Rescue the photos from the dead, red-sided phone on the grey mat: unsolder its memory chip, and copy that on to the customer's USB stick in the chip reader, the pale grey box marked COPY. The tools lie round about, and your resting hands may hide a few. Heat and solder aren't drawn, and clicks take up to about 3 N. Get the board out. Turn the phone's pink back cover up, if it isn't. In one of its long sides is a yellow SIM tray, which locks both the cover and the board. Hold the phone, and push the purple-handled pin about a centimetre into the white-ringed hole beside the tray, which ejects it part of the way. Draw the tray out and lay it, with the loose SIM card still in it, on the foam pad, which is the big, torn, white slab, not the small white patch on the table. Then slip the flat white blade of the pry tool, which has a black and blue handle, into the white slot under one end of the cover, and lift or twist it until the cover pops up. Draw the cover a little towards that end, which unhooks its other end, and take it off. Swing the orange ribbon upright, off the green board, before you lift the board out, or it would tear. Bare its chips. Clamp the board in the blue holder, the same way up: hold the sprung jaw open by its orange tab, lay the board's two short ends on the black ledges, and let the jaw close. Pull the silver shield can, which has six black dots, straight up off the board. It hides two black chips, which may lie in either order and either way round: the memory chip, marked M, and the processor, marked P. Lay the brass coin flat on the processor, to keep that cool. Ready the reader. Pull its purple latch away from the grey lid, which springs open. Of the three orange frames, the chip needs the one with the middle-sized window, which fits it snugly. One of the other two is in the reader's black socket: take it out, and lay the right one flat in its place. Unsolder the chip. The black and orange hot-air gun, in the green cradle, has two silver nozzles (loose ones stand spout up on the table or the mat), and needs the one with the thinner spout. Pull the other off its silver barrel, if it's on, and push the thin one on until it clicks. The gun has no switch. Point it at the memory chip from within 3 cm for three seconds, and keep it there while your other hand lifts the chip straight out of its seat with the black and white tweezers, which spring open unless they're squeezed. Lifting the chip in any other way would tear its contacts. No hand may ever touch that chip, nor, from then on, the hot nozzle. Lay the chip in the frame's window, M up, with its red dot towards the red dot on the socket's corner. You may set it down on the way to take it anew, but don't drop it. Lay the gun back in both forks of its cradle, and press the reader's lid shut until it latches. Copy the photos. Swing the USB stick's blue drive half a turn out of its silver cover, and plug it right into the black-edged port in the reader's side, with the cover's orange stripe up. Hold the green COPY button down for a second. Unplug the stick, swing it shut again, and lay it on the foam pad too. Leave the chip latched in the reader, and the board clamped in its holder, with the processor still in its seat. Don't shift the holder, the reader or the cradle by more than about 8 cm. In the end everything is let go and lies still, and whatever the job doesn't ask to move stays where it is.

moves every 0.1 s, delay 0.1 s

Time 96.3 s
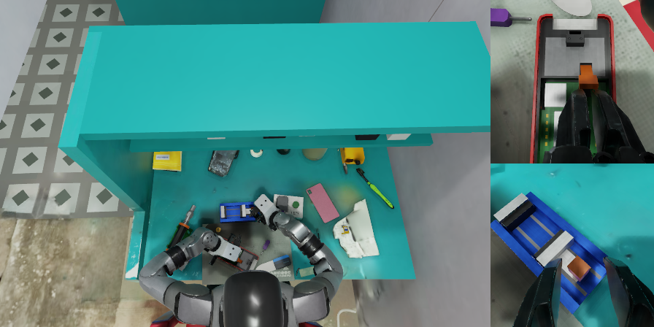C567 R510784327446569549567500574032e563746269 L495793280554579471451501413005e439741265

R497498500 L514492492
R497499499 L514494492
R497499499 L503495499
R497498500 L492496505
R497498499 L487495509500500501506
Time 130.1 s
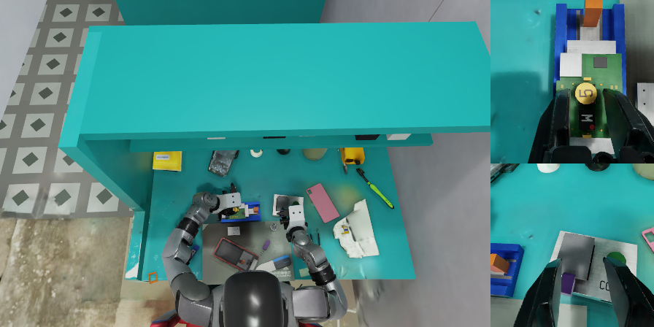C567 R539777325491560579599501511032e565751248 L495789323558581503503501400025e453740280

R494527491490506497500 L500502498
R500520493495502497500 L500493498
R499510496 L500484498
R498505496 L500480498
R498504496 L500480499
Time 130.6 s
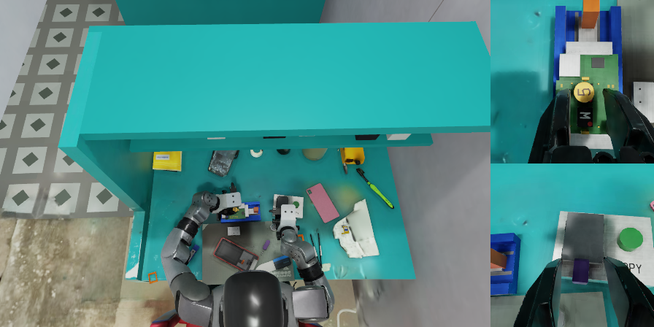C567 R537784323500568574600499501032e558754250 L495786323557582503503501400025e452740280

R498504496 L501488499
R497504496 L501494500
R498504496 L500498500
R498502497 L500498500
R499502498
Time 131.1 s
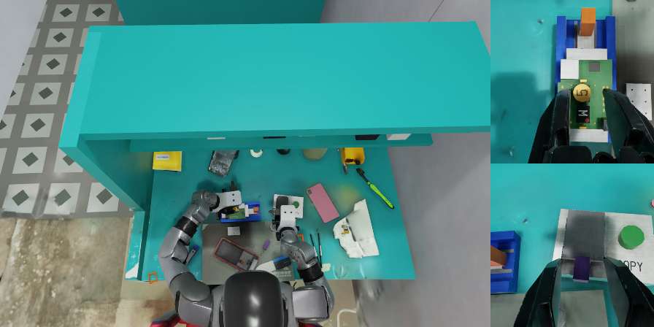C567 R537784323500568573600499501032e558754250 L495782322557582503503501400025e451738281

R499502498
R499502498
R499502498
R499502498
R499502498
R499502498
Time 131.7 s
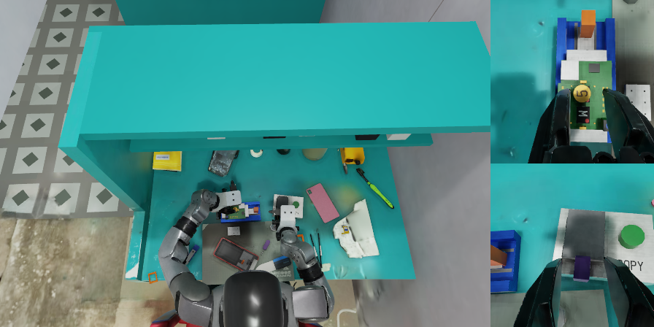C567 R537784323500568573600499501032e558754250 L495782323557582503503501400025e451738281

hold
hold
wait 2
R500506500
R500512500
R501516500
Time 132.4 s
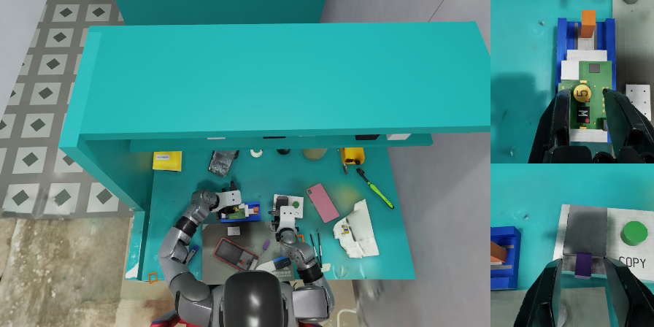C567 R537786322499569573600499502032e558755249 L495782323558582503503501400025e451738281

R500516500
R500510500
R500504501
hold
hold
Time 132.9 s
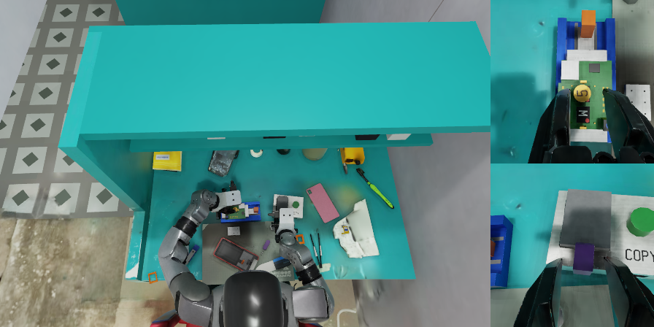C567 R537791322500569573600499501032e558755248 L495782323557582503503501400025e451738281

R500499501500500500475
R500499501500500500475
R499499501500500500487
R499499501500500500493
R499499501500500500493
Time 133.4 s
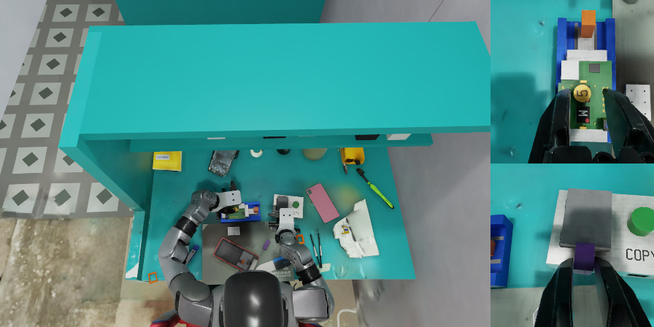C567 R537791322500569573600499501015e558755248 L495782323557582503503501400025e451738281

R499499501500500500493
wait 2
R499499498
R499499496
R498499494
R498499494
R499499496
R499499498
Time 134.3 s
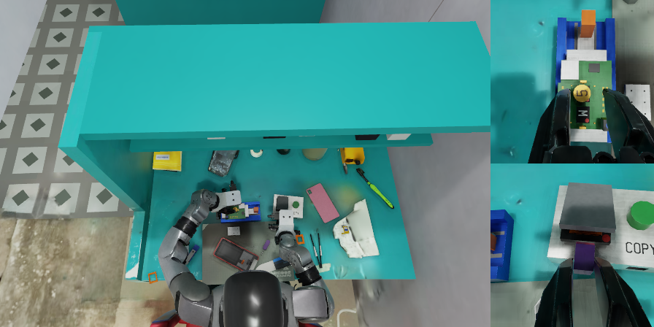C567 R537791320500569572600499501015e558755247 L495782323557582503503501400025e451738281

R501499499501495500490
R504499500501490500490
R505498500501487501490
R505499501500487501490
R505499501500487501490
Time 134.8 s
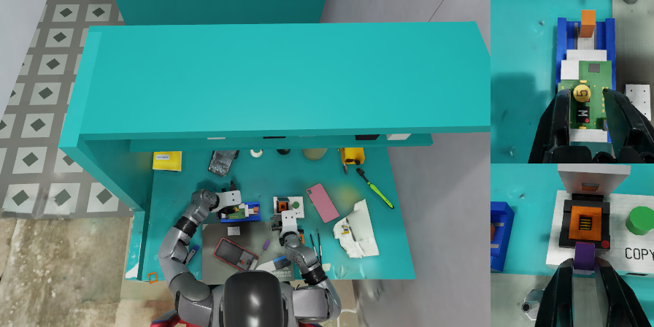C567 R538791320492569572599498513014e563752247 L495782323557582503503501400025e451738281

R506499502500487501490
R506498502500487501490
R506499502500488501490
R506499502501487501490
R506499502501487501490
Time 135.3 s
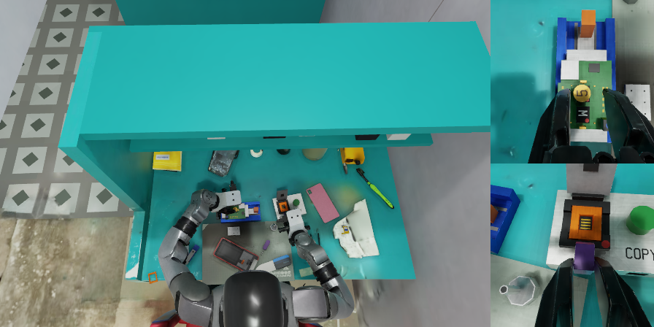C567 R541791320477569569595499532014e570747248 L495782323557582503503501400025e451738281

R507499502501487500490
R508499503500487500490
R509499503500487500490
R509499502500487500490
R509499502501488500490
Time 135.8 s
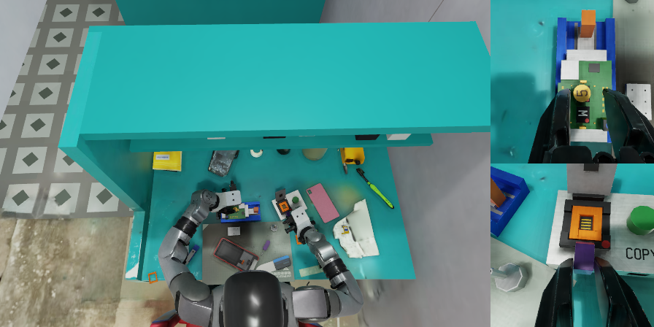C567 R543791321463569563586500551015e575743251 L495782323558582503503501400025e451738281

R509499501501489500490
R507499501501493500490
R506499501
R504499504
R502499505
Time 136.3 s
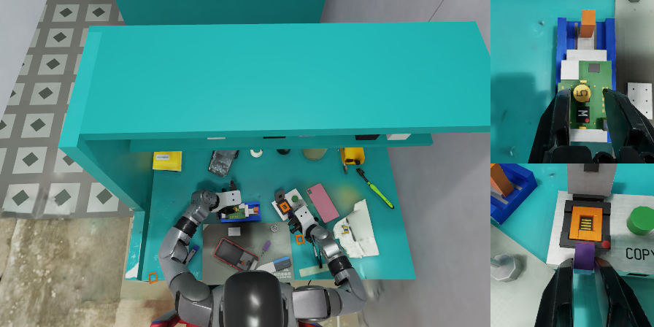C567 R544791321455568558579500561015e576741253 L495782323558582503503501400025e451738281

R502499505500501499517
R502499504500501499517
R503498503500501500512
R504497503
R505497503
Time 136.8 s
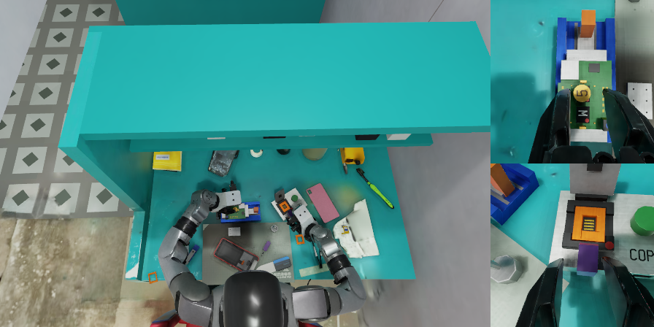C567 R543791321455568557578500562030e576741254 L495782323558582503503501400025e451738281

R505497503
R505497504
R504488504
R504479505500502499500
R501477509498503498500
R498482513495505497500e498499515
R496488515493506496505e494502521
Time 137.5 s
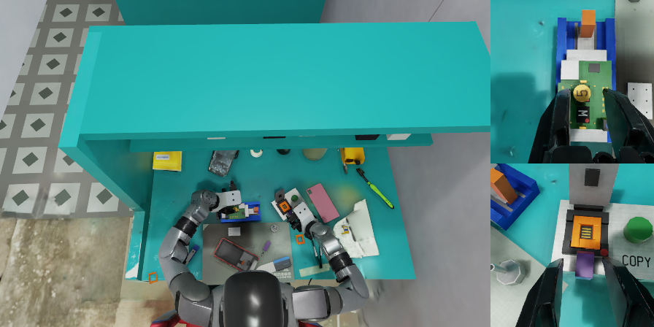C567 R543787323457571556578499562030e577739255 L495782323558582503503501400025e451738281

R498492514491506495505
R499494513491506494505
R498495511491506495500
R499503507491505496500
R500508506493504497500
